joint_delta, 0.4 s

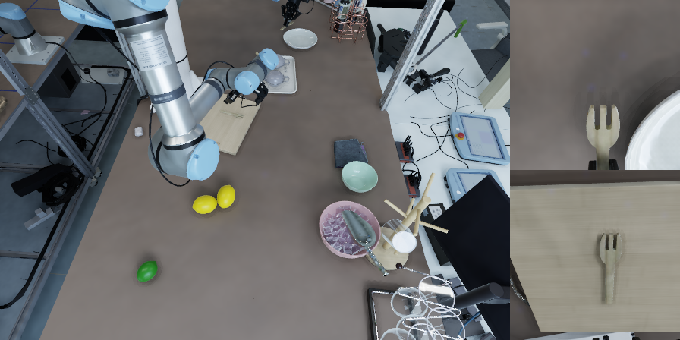R joints 30 -64 104 -94 145 82, 245 -134 109, -56 18 -81, -30 -96 0, 32. L joints -67 -103 -68 -116 -159 -77, 509 590 61, -28 -37 -89, 78 -62 2, 14. Camera 413 -1129 1003, -3 57 -82, 100 6 1

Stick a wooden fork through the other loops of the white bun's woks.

R500500500500500500501 L579459275720625665486
